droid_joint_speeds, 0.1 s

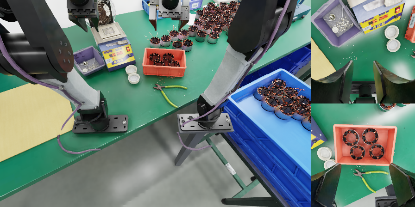R joints 29 89 89 -62 17 29, 316 -59 217, 52 -3 -85, -6 -100 0, 85. L joints 4 75 82 -69 2 3, 269 215 242, 47 1 -88, 1 -100 0, 35. Camera -253 17 544, 54 -4 -84, -4 -100 2

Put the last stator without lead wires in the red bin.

[0.00, 0.01, 0.02, -0.03, 0.01, 0.00, 0.00, 0.00, 0.00, 0.00, 0.00, 0.00, 0.00, 0.60]
